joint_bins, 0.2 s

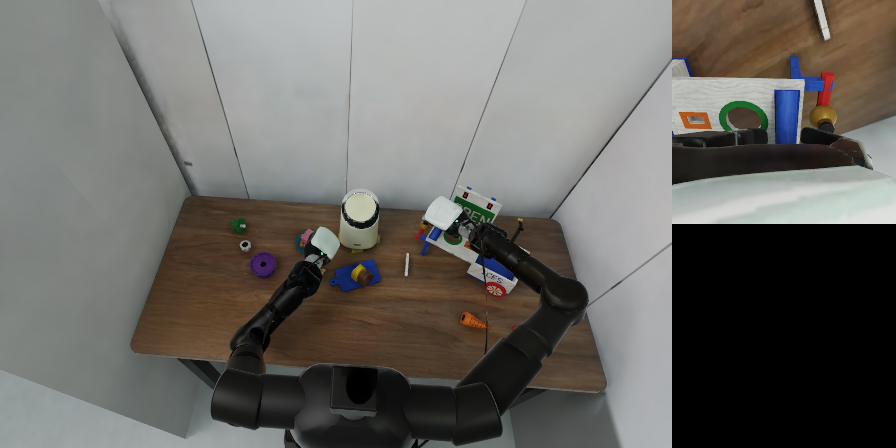R joints -70 -57 86 14 -36 -7 -7, 573 -252 148, 24 -15 -96, 48 88 -2, 30, tips -42 129 170, -41 185 164, -32 123 100, -54 126 97, -74 129 93. L joints -32 17 -28 -16 95 -5 -64, 485 126 69, 19 31 -93, 86 -51 1, 78, tips 14 105 183, 14 204 174, 16 127 110, 35 129 106, 53 131 102. Camera -137 25 1165, 57 4 -82, 6 -100 0

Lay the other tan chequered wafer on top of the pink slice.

128 128 128 128 128 128 128 96 128 128 128 128 128 128 128 128 128 128 128 128 128 128 128 133 130 141 126 104 131 128 226 128 128 128 128 128 128 128 128 128 128 128 128 128 128 128
